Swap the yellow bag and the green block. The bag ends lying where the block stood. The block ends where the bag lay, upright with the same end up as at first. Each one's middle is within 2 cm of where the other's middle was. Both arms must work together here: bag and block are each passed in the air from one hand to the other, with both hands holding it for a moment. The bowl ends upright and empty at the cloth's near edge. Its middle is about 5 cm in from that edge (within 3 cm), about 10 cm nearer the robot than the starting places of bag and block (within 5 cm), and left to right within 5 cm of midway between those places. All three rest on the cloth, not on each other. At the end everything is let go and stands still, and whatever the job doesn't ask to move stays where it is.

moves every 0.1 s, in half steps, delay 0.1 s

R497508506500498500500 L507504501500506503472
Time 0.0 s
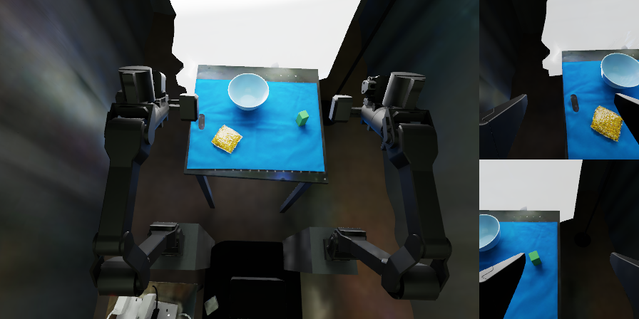C568 R580648350505564577600498495086 L455648352506565576600500493086

R495516511497496500500 L513508504502510504473
R483550536493486499473 L547526506506534517488
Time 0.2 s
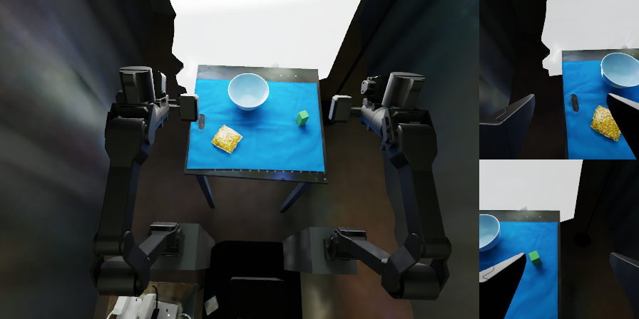C568 R580650351504564576600499496086 L456649353507565576599501490050

R469580556491476497473 L578542508509554525509
R458620565489468497486 L603558499516574535500
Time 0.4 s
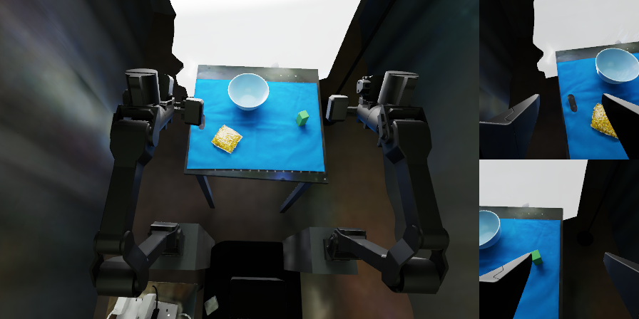C568 R578655355501566575600498501063 L461651353513564576597507478061

R451638564487464499508 L617564490524586539500
R448648549489462500500 L621570474529590542500
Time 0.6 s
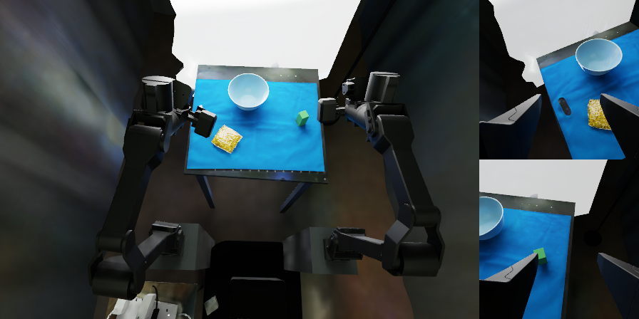C568 R573671363490570571599498515060 L475659353530561574581524447058

R450648535490462499500 L622566462534588540500
R457628517492468500500 L613570445538586536500
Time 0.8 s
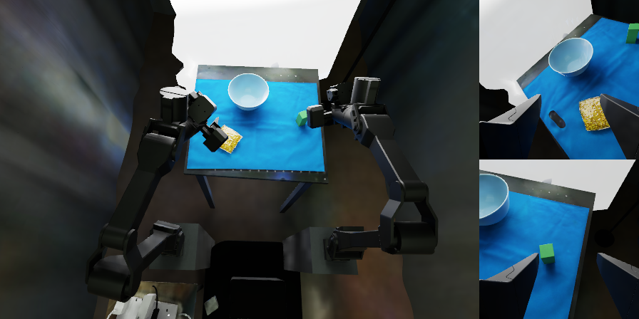C568 R568686367481572566596499528059 L487667349544558568557541429058

R463604507493474502500 L609566435543586533500
R477558501496484502500 L589560433540574527500
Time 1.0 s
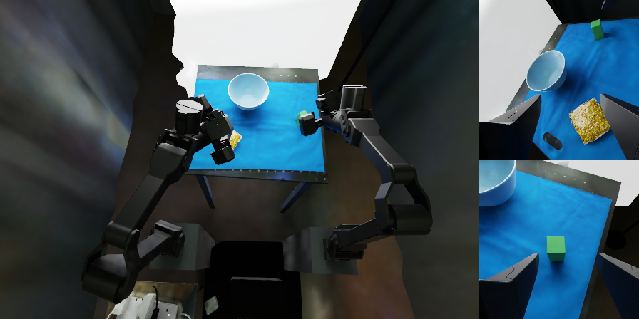C568 R565695367476574563593500535059 L495672344555556563536552423058

R489528497497492500500 L573548432537564522500
R496506502 L543530455524540512500
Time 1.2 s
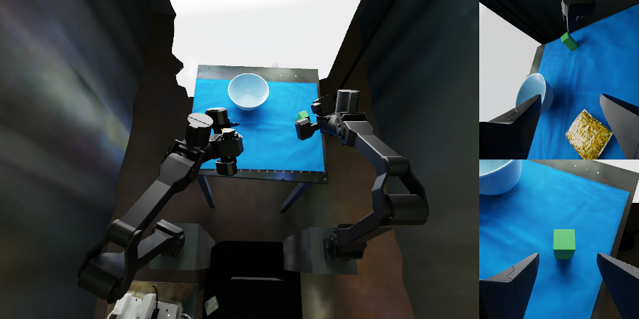C568 R563700367472574561592501540059 L505679336567552553506567426058

R499504499 L519514477514522505500
L507502493504508501500
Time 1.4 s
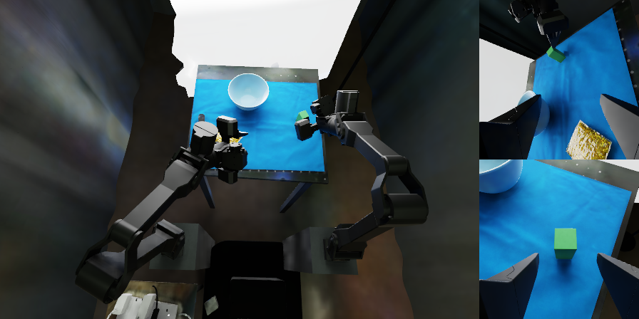C568 R563701367472575561592501540059 L508680333570551550498571429058

hold
hold
